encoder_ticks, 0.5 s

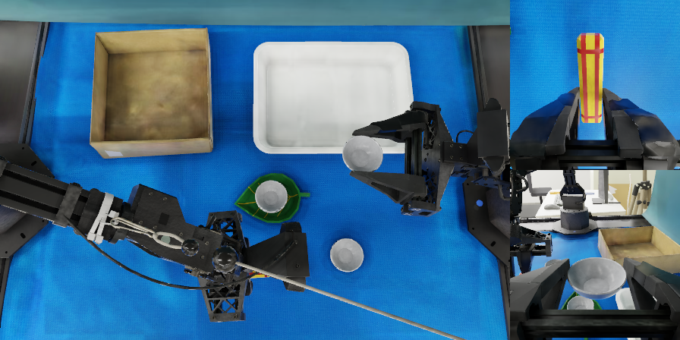R joints -6 -26 75 -1 -49 2, 31 -141 211, 10 100 0, 99 -10 -1, 53. L joints -16 18 10 0 53 -19, -120 35 68, -4 -16 -99, -100 -6 5, 21. Camera -167 5 798, 28 0 -96, 2 -100 0
1977,1756,2901,2032,1491,2066,53,1871,2249,2164,2044,2646,1835,21

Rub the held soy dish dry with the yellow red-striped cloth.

1977,1756,2901,2032,1491,2066,12,1913,2056,2265,2043,2460,1878,0
